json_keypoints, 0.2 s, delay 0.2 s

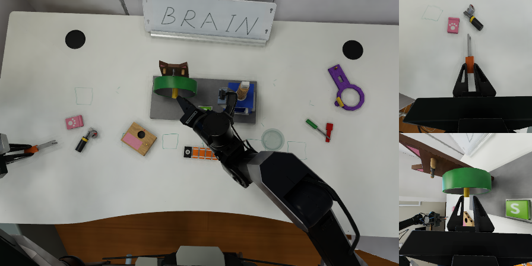R 423 62 88, 71 59 -38, -2 -52 -85, 23. L 288 469 39, 25 -67 -70, -93 -37 2, 18. Camera 195 14 951, 17 1 -99, 3 -100 0
{"right": {"points": [338.4, -9.3, 134.1, 423.8, 73.2, 106.5, 422.8, 50.5, 69.6]}, "left": {"points": [257.8, 549.0, 123.1, 270.4, 462.0, 39.3, 305.6, 476.0, 38.6]}}

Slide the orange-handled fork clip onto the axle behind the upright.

{"right": {"points": [338.4, -9.4, 134.0, 423.7, 73.2, 106.3, 422.8, 50.5, 69.5]}, "left": {"points": [257.9, 549.8, 125.3, 279.5, 466.9, 40.7, 298.1, 474.3, 40.6]}}
